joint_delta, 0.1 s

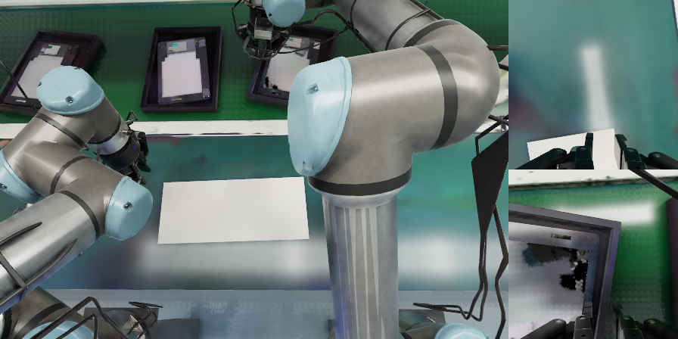R joints 101 -44 64 -111 -86 17, 737 -7 77, 1 7 -100, 10 99 7, 23. L joints 62 -101 136 -125 -90 72, 359 267 108, 0 1 -100, 98 -18 0, 26. Camera 74 -14 779, 40 3 -91, 0 -100 -4

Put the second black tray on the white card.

R423450587466499463501 L500500500500500500501
